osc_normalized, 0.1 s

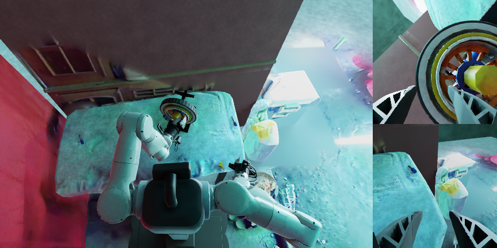R 270 -384 117, 79 -34 -52, -39 -92 1, 40. L 504 -47 233, 84 -50 -19, 26 69 -68, 44. Camera -169 -33 1320, 50 -3 -86, -5 -100 0

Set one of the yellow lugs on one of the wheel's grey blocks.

[0.000, 0.000, 0.000, 0.000, 0.000, 0.000, 0.03, -0.011, 0.002, 0.001, 0.000, 0.000, 0.000, -0.10]
